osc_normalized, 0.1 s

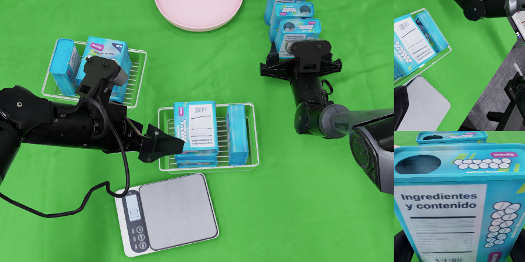R 568 -224 45, 94 -3 -34, -3 -100 0, 81. L 298 69 258, 10 -75 -65, -55 -59 59, 98. Camera 12 29 948, 38 -3 -92, -8 -100 0

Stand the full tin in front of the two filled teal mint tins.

[-0.001, 0.001, -0.010, 0.000, 0.000, 0.000, -0.49, 0.000, 0.000, 0.000, 0.000, 0.000, 0.000, -0.98]
